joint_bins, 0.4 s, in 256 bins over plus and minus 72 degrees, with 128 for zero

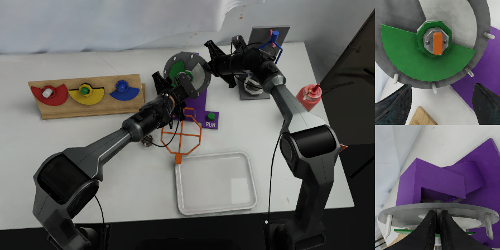R joints 17 121 -102 35 43 39, 521 -81 185, 48 52 -70, -48 -51 -71, 5. L joints -39 111 -78 45 26 -11, 444 31 162, 72 -15 -67, -65 -49 -58, 57. Camera -5 -8 871, 42 0 -91, -2 -100 -1

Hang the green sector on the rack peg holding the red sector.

128 128 128 128 128 128 0 124 134 125 155 130 97 148
